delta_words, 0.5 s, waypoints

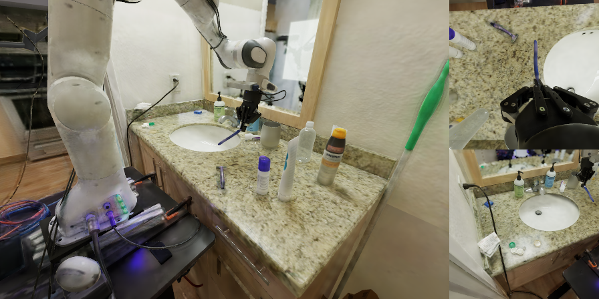R 82 280 760, -24 95 -22, -60 3 80, 7. Camera 383, 1 45 89, 100 -1 0

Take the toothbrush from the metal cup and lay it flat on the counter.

R left 37 down 56 near 30 tipnear 6 cw 5 tipleft 11 close 6
